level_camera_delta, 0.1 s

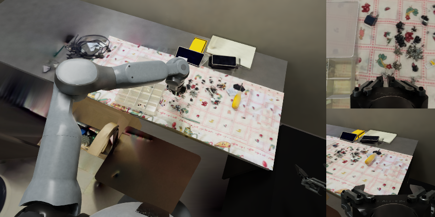R 508 645 109, -3 58 82, 100 1 3, 101. L 70 828 504, 6 97 22, 95 1 -31, 11. Camera 879, 0 89 45, 100 0 0

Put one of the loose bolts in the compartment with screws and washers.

L503503503500499500499
